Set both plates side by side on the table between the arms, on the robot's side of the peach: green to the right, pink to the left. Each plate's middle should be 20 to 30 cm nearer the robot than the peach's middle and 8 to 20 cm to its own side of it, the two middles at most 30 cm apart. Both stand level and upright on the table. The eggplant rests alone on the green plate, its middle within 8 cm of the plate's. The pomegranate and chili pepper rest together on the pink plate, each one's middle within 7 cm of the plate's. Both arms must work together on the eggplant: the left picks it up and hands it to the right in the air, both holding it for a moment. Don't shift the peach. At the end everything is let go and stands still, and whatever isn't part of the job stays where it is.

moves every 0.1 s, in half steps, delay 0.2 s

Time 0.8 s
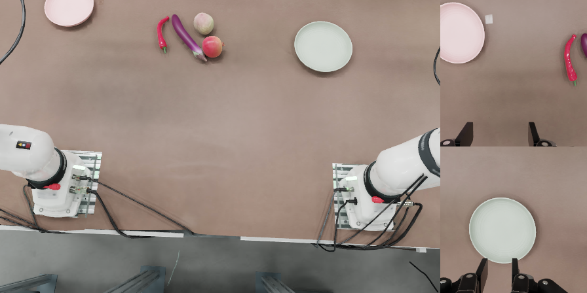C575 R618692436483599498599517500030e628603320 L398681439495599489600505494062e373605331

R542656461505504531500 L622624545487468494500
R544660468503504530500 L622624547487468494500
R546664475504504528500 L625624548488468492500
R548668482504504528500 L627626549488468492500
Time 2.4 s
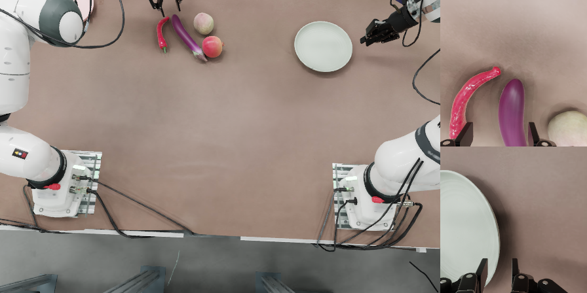C575 R636750424453588500588547495030e635613339 L454751455513594470591501542062e394653372

R496492513505500504500 L516486501
R496492513505500504500 L515490498
R496492513505500504500 L515494498
R496492513505500504500 L515494498
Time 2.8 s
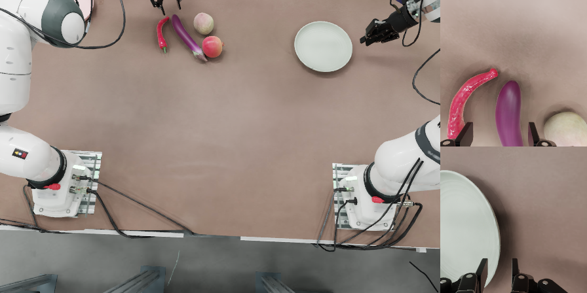C575 R636750424453588500588547495030e635613339 L454750455514594470590501543062e394654373

R496494513505500504500 L515494498
R496494511 L515494498
R498496508 L515494498
R499498504 L515494498
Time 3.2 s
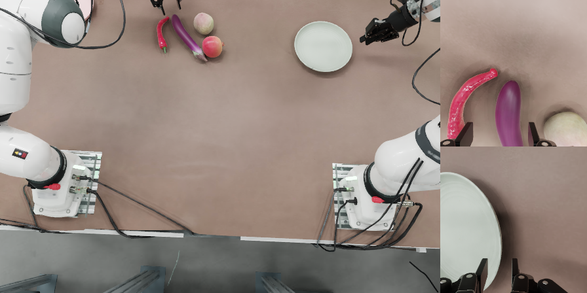C575 R635750425452588501588548496030e635613339 L454750455514594470590501543062e394655373

R499498504 L513494500
R499498504 L508498501
R499498504 L504500501
R499498504
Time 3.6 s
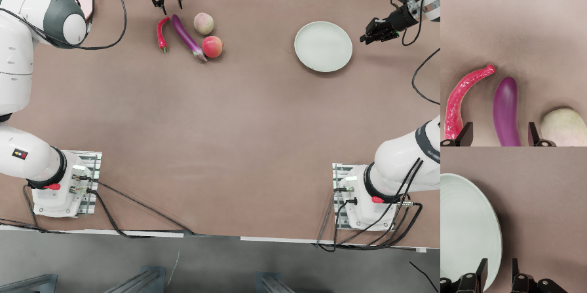C575 R635750425452588501588548496030e635613339 L456749455515594469590501543062e395656373

R499498504
R499498504
hold
hold
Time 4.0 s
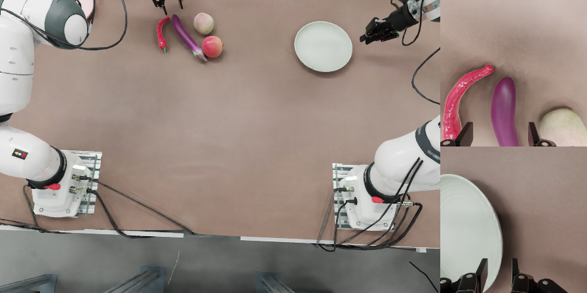C575 R635750425452588501587548496030e635613339 L456750455515594468590500543062e395656373

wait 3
R496506499 L498506499502502501500
R490510499 L499514497502506501500
R482526498 L500532494502510501500
R473542498 L503550490502514501500
R468558494 L504566489502516501500
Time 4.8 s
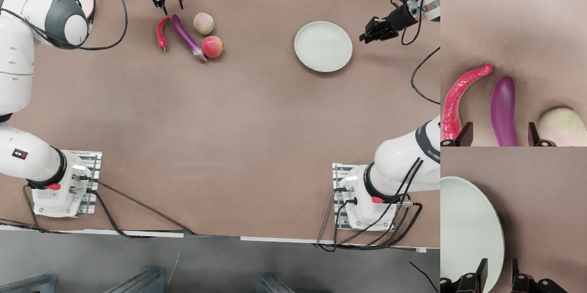C575 R633750426451587502587549496030e635614340 L456751454515593468590501543062e395658373

R467568492 L504574489504514499500
R471564491 L502570492506512500500
R475558492 L500560494506508500500
R482544492 L495544494506508502500
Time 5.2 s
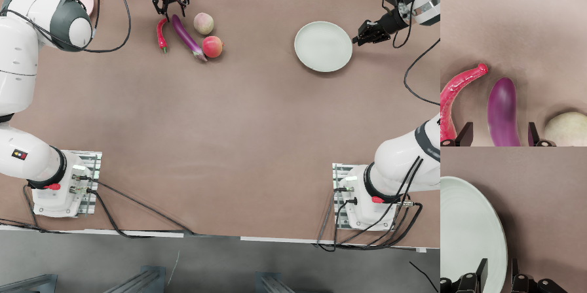C575 R629757426451587502587549496030e634616343 L458759452514593466592501539062e396660374

R485534495 L495534496506508502500
R489522496 L494522498506508500500
R490516497 L494518500508506501500
R494512498 L493514502508506501500
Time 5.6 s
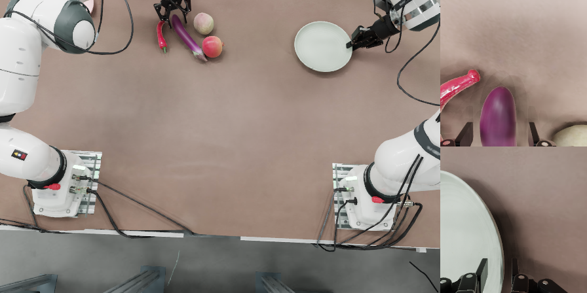C575 R627762426451587502587549496030e634618346 L459764450514593465592501539062e397662374

R494510498 L491510501506506502500
R497510497 L492506499506506502500
R497510497 L491504501506506502500
R497510497 L491504501506506502500
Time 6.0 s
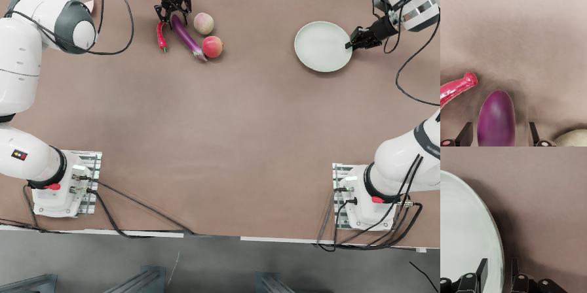C575 R626762426451587502587549496030e634619346 L459766450514593466592501539062e397663374

R497510497 L491504501506506502500
R497510497 L491504501506506502500
R497508497 L491504501506506502500
R499506497 L492504499506506502500
R501502498 L490500499504506501500
R505500497 L489496496503504503500
R505498497 L488492498
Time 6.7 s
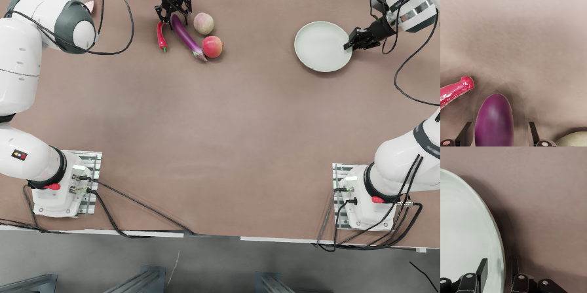C575 R625764426451587502587549497030e633619347 L459767451514593467593499538062e397662374

R504498499 L488490498
L490490499
L490492499
L490492499
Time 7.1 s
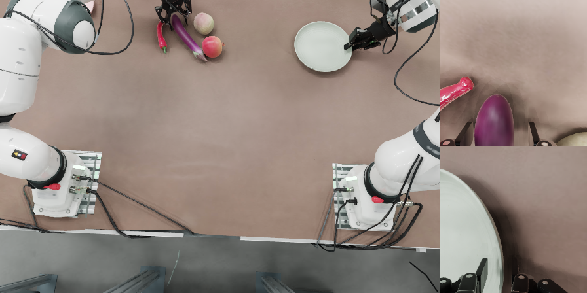C575 R626764426452587502587548496030e633619347 L459767451514593467593499538062e397662374

L490492499
L490492499
L490492499
L492494498
L494498498
hold
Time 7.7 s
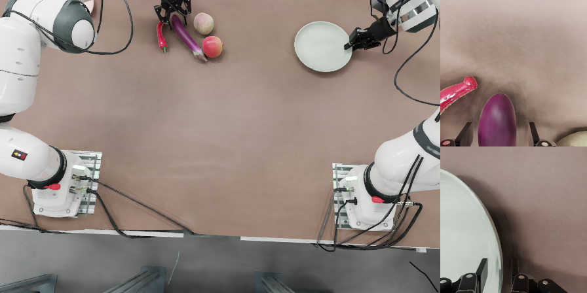C575 R626764426452588502588548496030e633619347 L458766451513594468593500537062e397661374

hold
hold
hold
hold
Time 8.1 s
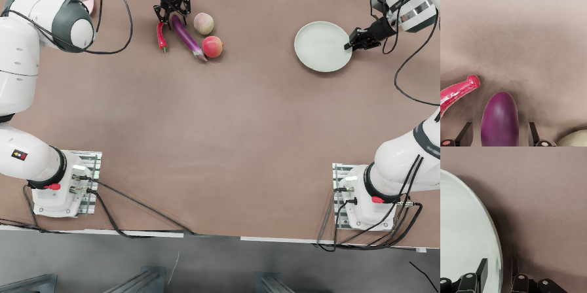C575 R626764426452588502588548496030e633619347 L458766451512594468593500537062e397660373

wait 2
R499498497499500502470 L500500500500500500460
R499498497499500502470 L500498500500500500460
R499498497499500502471 L500498500500500500460
R501498498499500502489 L502498501500500500460
R501498498500500500494 L500500500500500500464
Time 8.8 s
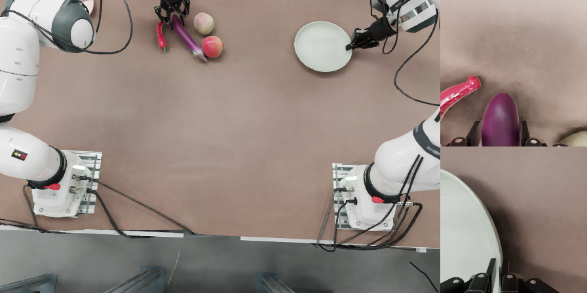C575 R626764426452587502587548496006e633619347 L458766451512594468593500537036e397660373

R501498498500500500494 L500500500500500500465
R501490498500500500494 L497492497500500500465
R501480498 L493486496500500500465
R487462494500498500494 L483466488500498500490
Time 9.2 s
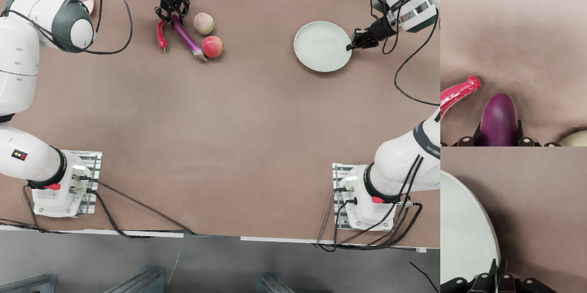C575 R626764426451587502587549496005e633619346 L458766451512594468593500536035e397659373

R476444490500496500494 L475450480498496499490
R445438476498490499494 L477428461498484499490
R418438461496486499494 L482412444499474497490
R385452440495480496494 L495406423497460497490
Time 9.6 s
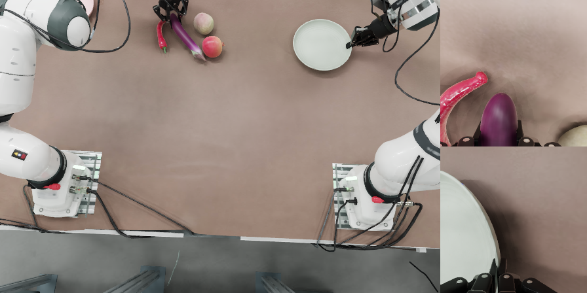C575 R623759427450587502587550498005e632617344 L455762450512594469593501537035e395653371

R361468429495476494494 L506404401495450496490
R349480421495472494494 L519410386493440496490
R351488421498472493494 L528418379495434494490
R356492425499472491494 L534428372495428494490
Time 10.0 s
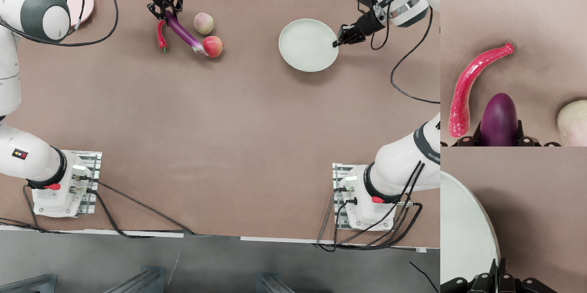C575 R602754420448585495585552508005e627613340 L455749441517595473584501554035e392636363

R360492431501472490494 L540434368495426494490
R359490435501472490494 L541440364495422496490
R360490437501474490494 L543444365497420497490
R360490437501474492494 L542452366497418497490
